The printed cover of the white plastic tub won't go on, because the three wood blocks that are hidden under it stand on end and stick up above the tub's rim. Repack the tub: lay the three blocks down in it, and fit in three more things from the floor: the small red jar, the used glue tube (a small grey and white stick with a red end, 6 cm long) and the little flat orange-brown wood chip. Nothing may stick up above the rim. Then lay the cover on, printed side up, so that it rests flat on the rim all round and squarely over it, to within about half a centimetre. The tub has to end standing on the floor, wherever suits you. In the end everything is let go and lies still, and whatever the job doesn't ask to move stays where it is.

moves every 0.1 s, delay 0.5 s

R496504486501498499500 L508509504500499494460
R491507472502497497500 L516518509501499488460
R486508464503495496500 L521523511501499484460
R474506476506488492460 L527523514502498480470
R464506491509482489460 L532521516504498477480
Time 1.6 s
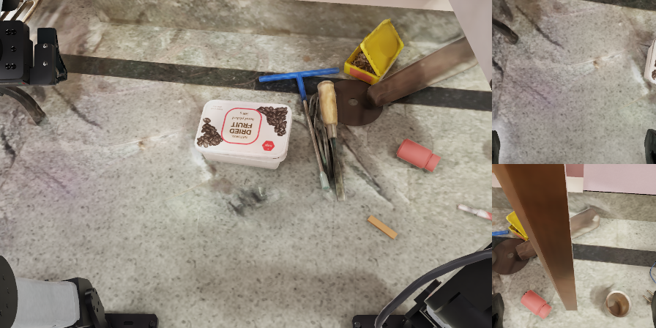C559 R602611351500556583600502498098 L424611354501589546600499499098

R467507500509483491460 L529514513505498480494
R469506505510482489461 L531514514505498479500
R471503510512481485470 L533514516505497477500
R476502509511484487488 L528511513505498480500
R475502510512483486500 L529513514504498479500
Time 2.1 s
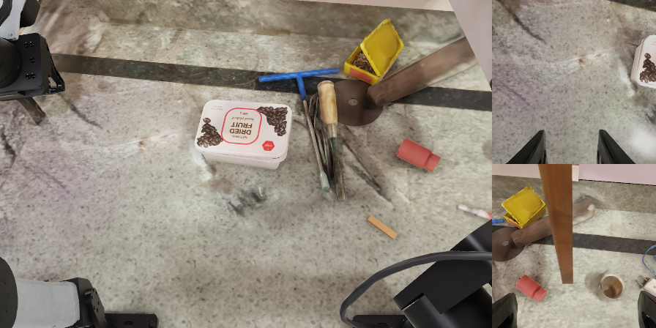C559 R601615341502555583600498499070 L429621357513589543599485502033

R475502511514483485500 L531513516504498477500
R478501510512485487500 L527510513504498480500
R477502510512484486500 L529512513503498478500
R477501512514482484500 L531512516504498476500
R480502509511485488500 L527509513503500480500
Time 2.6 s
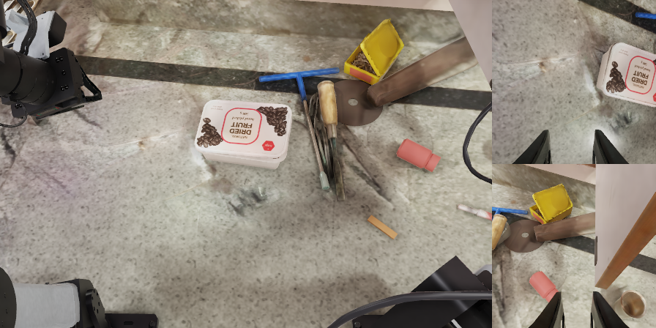C559 R590622342492549587598487517020 L438632361531584544593463505030

R479502510512484487500 L528510513503500478500
R477502512514483485500 L529511515503500476500
R470507514515479483500 L531519513500500472500
R469508514516479482500 L531519512499501471500
R470506515517479481500 L528511512500501471500
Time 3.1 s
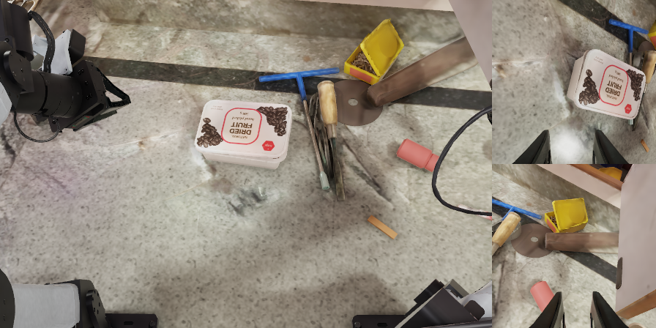C559 R581628345481541589590471533020 L449642364550574546580440509030

R470506515517479481500 L527505512502502471500
R470505515518479481500 L524500510502503472500
R470507515518479481500 L521498509501503473500
R469509513518479482500 L518494507500504474500
R468509512518479482500 L515491506499504474500
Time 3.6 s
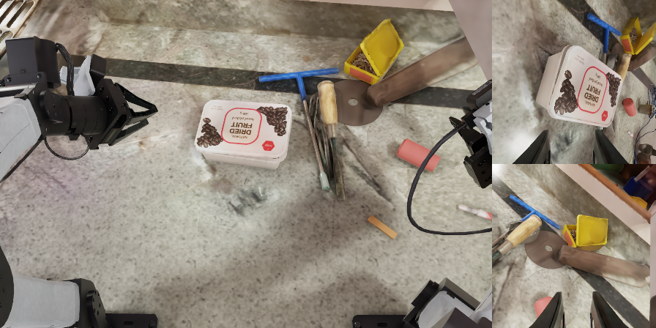C559 R572634349468535588577455546020 L457652367565560546562423513030

R468509511519480482500 L512489505498505475500
R468509511519480482500 L510489503497506476500
R467510510520480482500 L508488500497507477500
R468510510520481481500 L506488498496508478500
R467511509521482482500 L503488497498507484500
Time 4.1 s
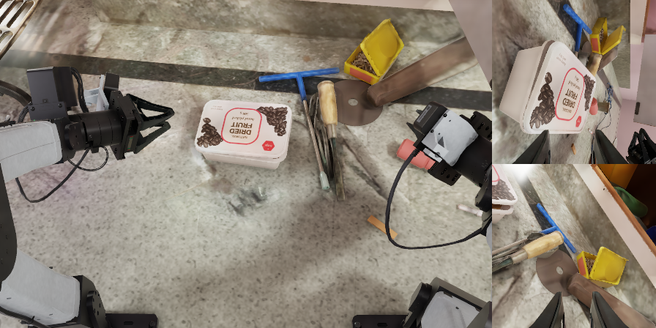C559 R559641354452530582553435554020 L463657370580539545535408517030

R468511510521482482500 L501487497500505490500
R469512511521483482500 L501488496502504495500
R469512512522484482500 L500493496501503497500
R468513511523484483500 L500496496501502498500
R468513511523485484500 L500497496
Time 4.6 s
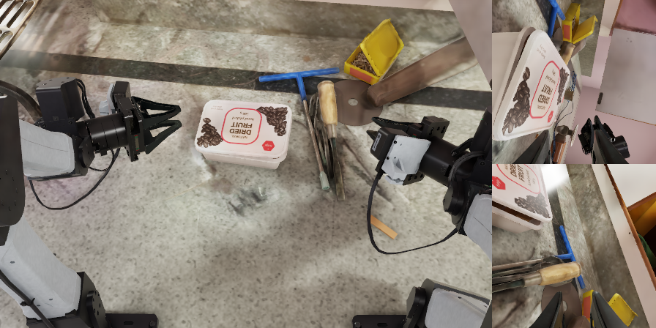C559 R545649357436527572525419553020 L467658372590519540510403524030

R479506509519490488500 L500498497
R483504509518492490500 L500498498
R485503510516494492500
R484508509513494492500
R485506508512494494500
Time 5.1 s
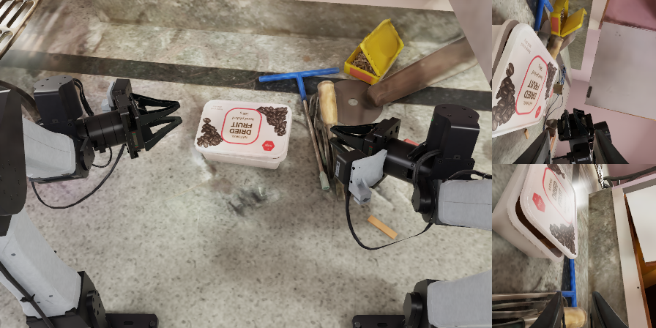C559 R529659359423528558495407537020 L467655372592513537505403522030

R491500510511497495500
R494499510509498497500
R495499510508499498500
R495501509506499498500
R495503509505499498500
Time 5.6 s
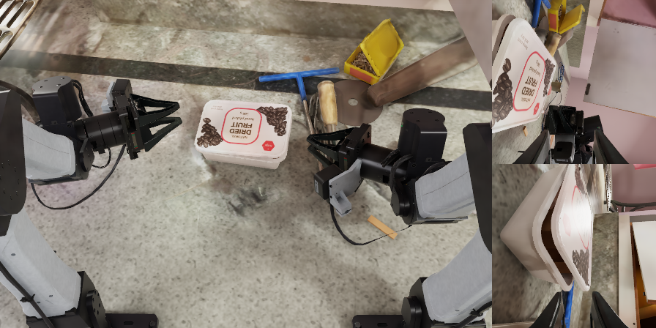C559 R523665359420528553484405526020 L467655371592513537505403522030

R495502509505500499500
R495503509505500499500
R496501507504500499500
R498497507504500500500
R499495506504500500500
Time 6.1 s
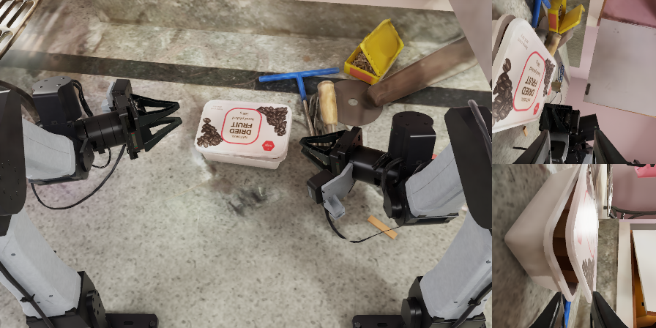C559 R520667360419527552480404520020 L467655371592513537505403522030

R499496506503500500500
R499497505
R499497505
R499498504
R499499502
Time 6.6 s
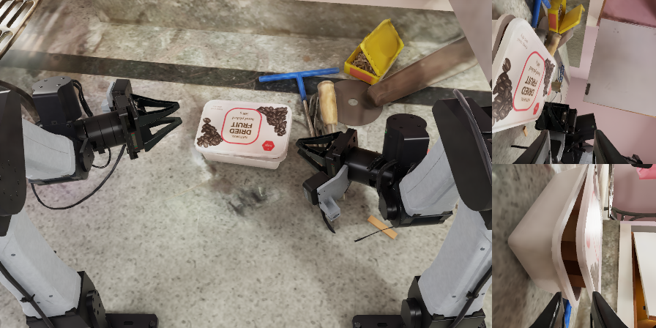C559 R519669361419527553479404518020 L467654371592513537505403522030

hold
hold
hold
R496501504
R492502507
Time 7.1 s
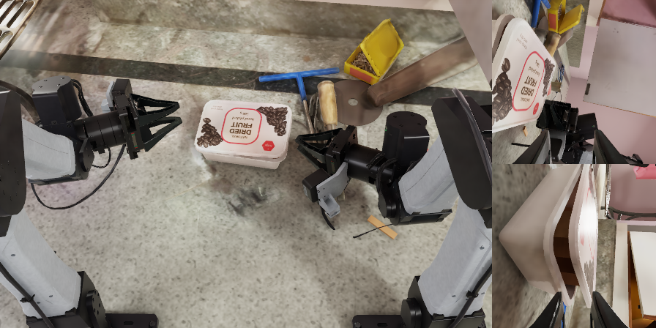C559 R519668362419526553479403516020 L467654371592513537505403522030

R488502510
R488501511
R487500512
R487500513
R492500509
R498500505
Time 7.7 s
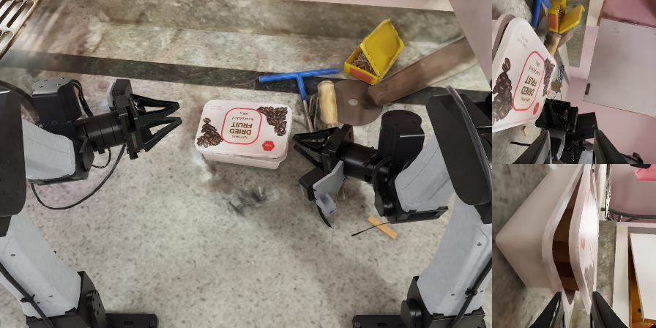C559 R517669364419526552479403515020 L467655371592513537505403522030

R502497502
R501493501
R501490501
R501487500
R501483501500500501480
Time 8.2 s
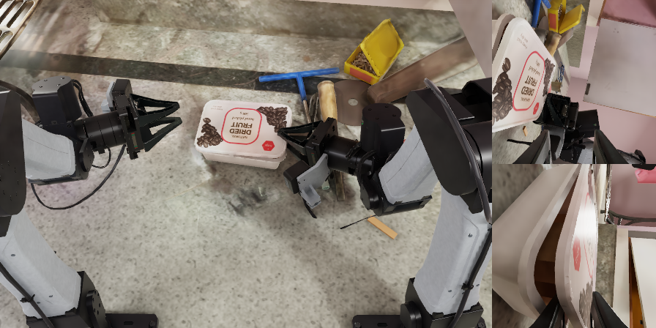C559 R511669367419526552479403515020 L467655371592513537505403522030

R501483501500500501480
R501485500500500501493
R502494496496500500500
R501488496495500502500
R501479497495500504500
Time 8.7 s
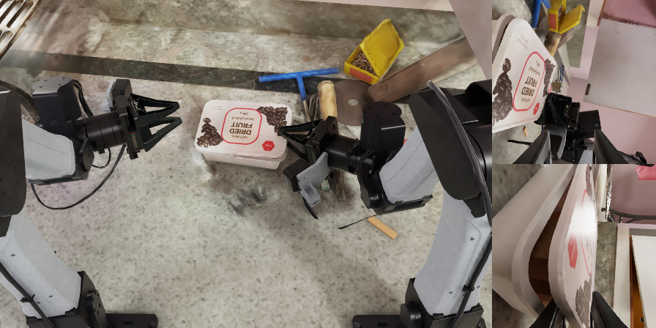C559 R511667368419526553479403515007 L467655371592513537505403522030

R500477497495501510496
R500478498494501515496
R499482497494501519496
R499485495493501521496
R499491493494500516496
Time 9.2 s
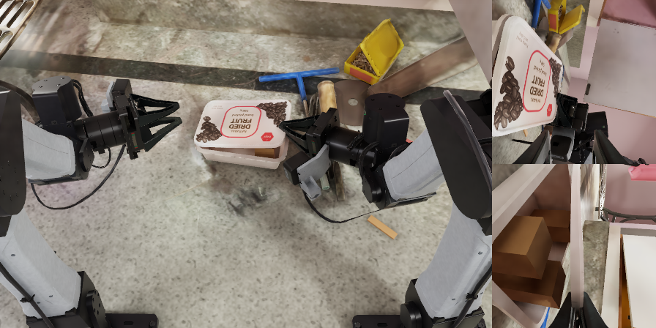C559 R511663368419525553479403514005 L467655371592513537505403522030

R500491494497500511496
R500490495500499507496
R500494495500499504496
R501499494
R501501494
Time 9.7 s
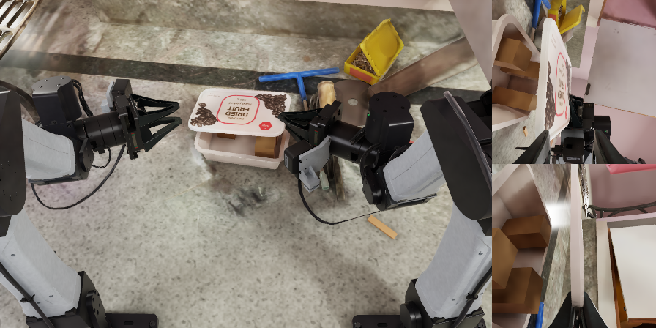C559 R511658369417515554496402521005 L467655371592513537505403522030

R500501495
R500500498
hold
hold
hold
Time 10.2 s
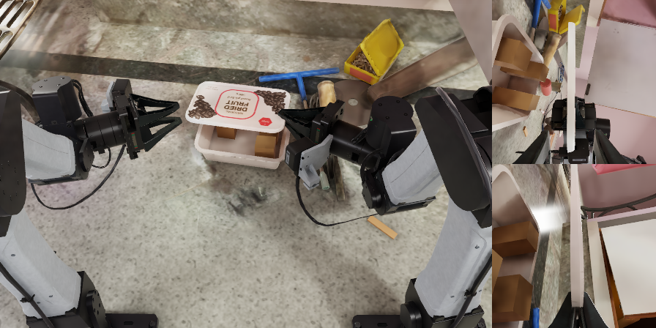C559 R511655368417510555503402522005 L467655371592513537505403522030

hold
L501502503
L503503505
L507503507
L510504508
L513505509
L515504509
L514503510
L512502510
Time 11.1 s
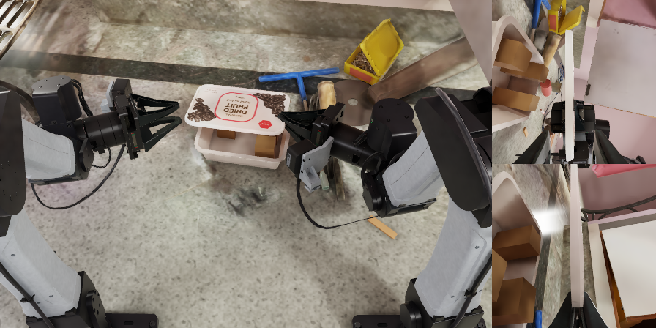C559 R510655368416509554504403523005 L467654371592513537505402521030

L510501510
L508501509
L506501508500500499489
L504501507499500499490
L504501506499500499494
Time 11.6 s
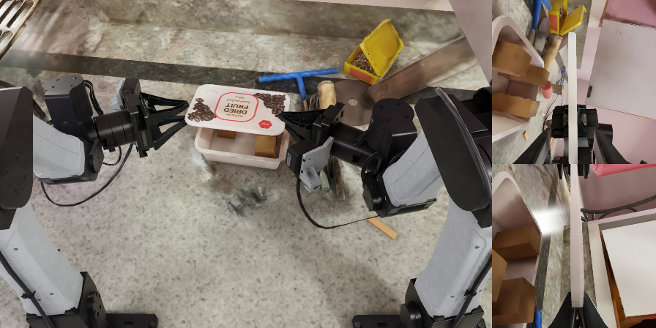C559 R510655368416509554504403523005 L471656373592513537505403522030

L504501505
L504501505
L503501504
L501501502500500500492
L500500501500500500492
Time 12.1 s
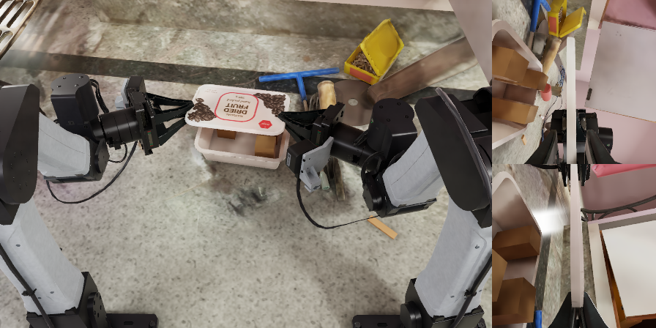C559 R510655368416509554504403523005 L473656374592513538505403522020

L500501500500500500495
hold
hold
hold
L500500500500500500488
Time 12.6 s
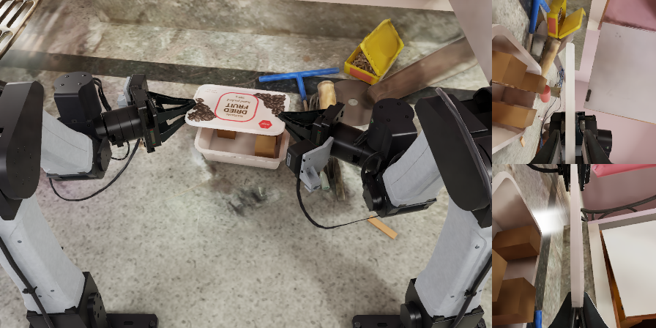C559 R510655368416509554504403523005 L474656375592513537504403522015

L500500500500500500488
L500500500500500500495
hold
hold
hold
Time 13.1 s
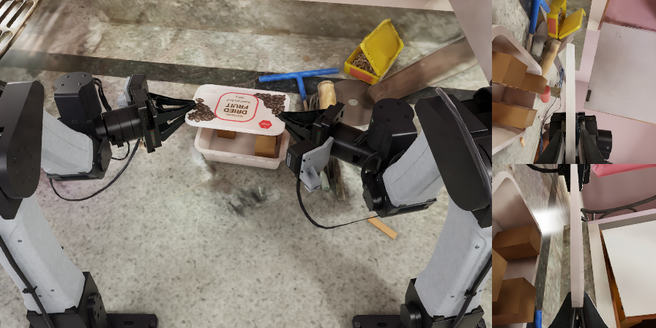C559 R510655368416510554504403523005 L474656375592513538505403522005

R500500500500500500540
R500500500500500500540
R500500500500500500529 L486495502
L472490506500500501496
L470489505
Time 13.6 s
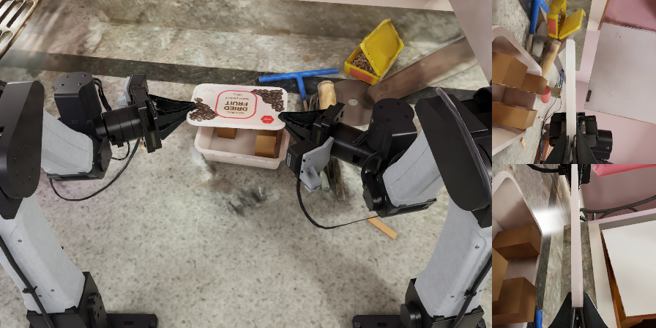C559 R511655368416510554503403523005 L474656375592513538505403522005

L465484499500498504496
L468482490499497505496
R500500499492501500500 L468482479498494509496
R499501499484502500500 L469485472496492511496
R499500499478503501500 L469490467494490514496
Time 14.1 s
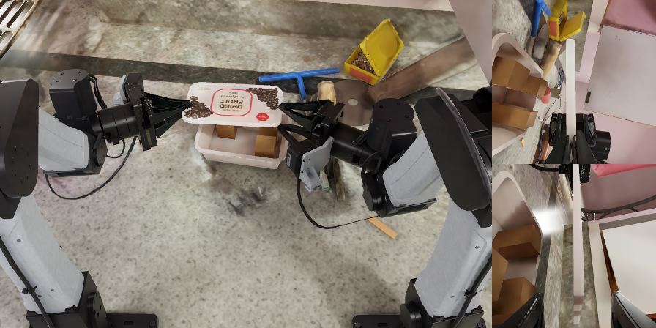C559 R511655368416510554503403523045 L469656378591514539504403523005

R498501500475504501500 L468493466491489516496
R498505501472505501500 L466494466490489518496
R497507499471504501500 L466494464489490518496
R496506498476503501500 L476498468490493514496
R497505498478503501500 L477498466489494513496
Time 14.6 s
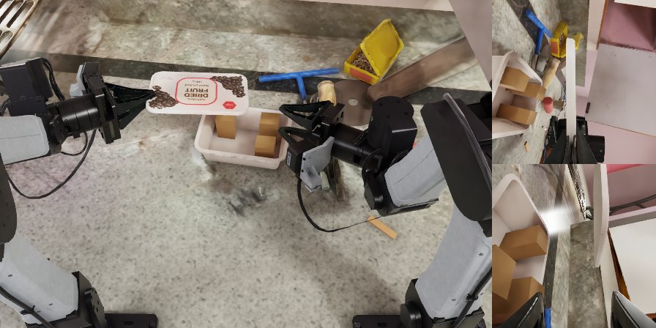C559 R511656367417514554503405530045 L456648375585522548511403523005

R496504498478503501500 L476497464488495514496
R496500498480503502500 L474493465489495513496
R496497499481503502500 L474489463490497514496
R496497498481503502500 L475489460488498514496
R496497498481503502500 L475488459488498514496
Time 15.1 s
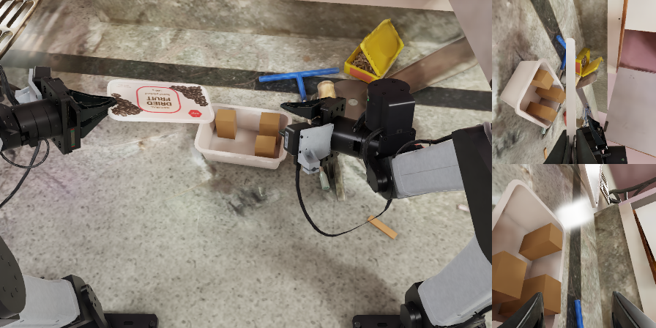C559 R511657367420529552505416555045 L442642366571541558526409532005

R495496497481502502500 L475486457487499513496
R495495497482502502500 L478487456487500511496
R495494497483502502500 L482488458487501510496
R495495496486502502500 L489492463488502507496
R495496496482502501500 L498498472490503503496
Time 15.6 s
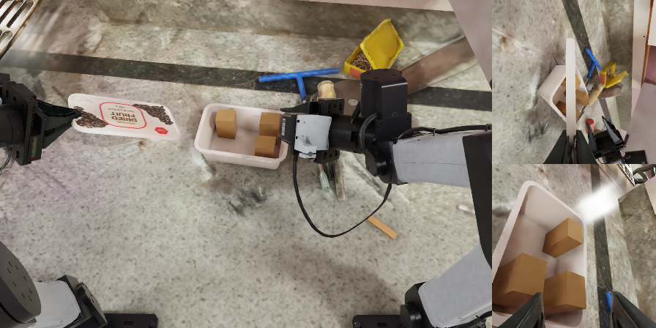C559 R511659367422541547508432573045 L429638358556559558538419544005

R495496496479503501500 L504501479492503499496
R494495497475503502500 L506502485494502498496
R495500495472504502500 L506501489496501498496
R495507492468504502500 L505499491497501498496
R494509489467503502500 L504499492
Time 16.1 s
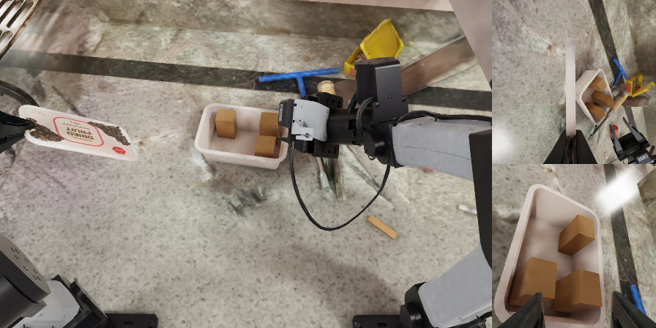C559 R511660366423550540511448585045 L418631347543572554549431553005

R493512489471503502500 L504499493
R492513489477502502500 L503499495
R492513489481501503500 L502499498
R491510492486500503500
R491505496490499504500
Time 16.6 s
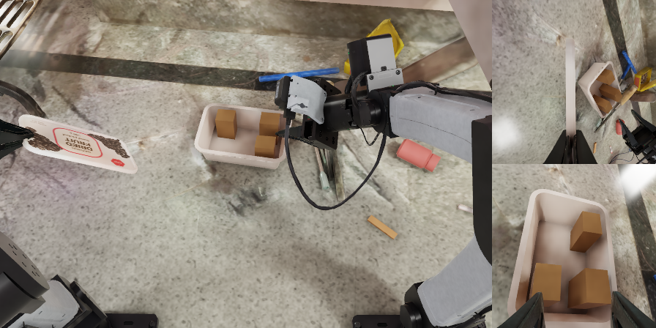C559 R510659368425559530516472595045 L419632344544575550550434555005

R490503498493499504500
R490502499494499504500
R489503499494498504500
R490500500496498504500
R490497500497498504500
